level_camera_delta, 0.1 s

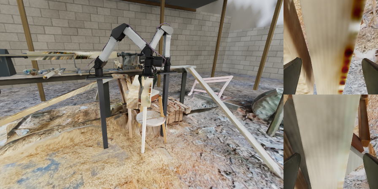R 80 262 1290, 3 99 15, 100 -2 -8, 87. L 42 254 957, -2 100 7, 100 2 -8, 83. Camera 214, 0 31 95, 100 -1 0

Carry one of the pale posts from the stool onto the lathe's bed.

R490510497499500504500 L502517500500501498499
